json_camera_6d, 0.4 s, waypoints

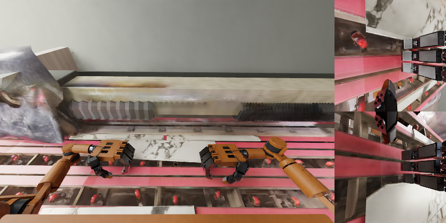R 282 363 626, 9 94 33, 65 20 -73, 49, tips -132 -51 133, -149 -107 131, -126 -135 129, -105 -161 113. L -292 347 652, -12 92 38, 72 -18 67, 48, tips -133 58 130, -143 115 128, -118 140 124, -93 165 114. Base. Camera 716, 1 -77 -63
{"right": {"position": [0.282, 0.363, 0.626], "rotation": [0.757, -0.279, 0.591, 0.648, 0.202, -0.734], "gripper": 0.049, "thumb": [-0.132, -0.051, 0.133], "index": [-0.149, -0.107, 0.131], "middle": [-0.126, -0.135, 0.129], "ring": [-0.105, -0.161, 0.113]}, "left": {"position": [-0.292, 0.347, 0.652], "rotation": [-0.684, -0.353, 0.638, 0.719, -0.182, 0.670], "gripper": 0.048, "thumb": [-0.133, 0.058, 0.130], "index": [-0.143, 0.115, 0.128], "middle": [-0.118, 0.140, 0.124], "ring": [-0.093, 0.165, 0.114]}, "base": [0.000, 0.000, 0.000]}

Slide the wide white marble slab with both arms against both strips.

{"right": {"position": [0.282, 0.370, 0.628], "rotation": [0.758, -0.272, 0.593, 0.647, 0.202, -0.735], "gripper": 0.049, "thumb": [-0.131, -0.051, 0.134], "index": [-0.149, -0.107, 0.131], "middle": [-0.126, -0.135, 0.126], "ring": [-0.105, -0.161, 0.113]}, "left": {"position": [-0.292, 0.347, 0.652], "rotation": [-0.684, -0.353, 0.638, 0.719, -0.182, 0.670], "gripper": 0.048, "thumb": [-0.132, 0.058, 0.130], "index": [-0.143, 0.115, 0.128], "middle": [-0.117, 0.140, 0.124], "ring": [-0.093, 0.165, 0.114]}, "base": [0.000, 0.000, 0.000]}
